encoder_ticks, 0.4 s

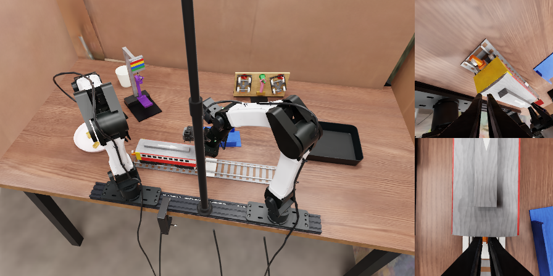R joints 52 90 54 -36 -16 -38, 171 38 77, -1 42 -91, 100 2 0, 6. L joints 37 80 56 -81 19 -6, 162 306 123, 1 -41 -91, 72 -63 29, 5. Camera -472 -96 919, 65 11 -75, 17 -99 0
2639,3072,2658,1635,1868,1621,6,2468,2960,2685,1127,2267,1980,5

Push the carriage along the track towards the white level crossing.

2607,3017,2624,1598,1857,1603,5,2440,2961,2679,1133,2273,1962,4
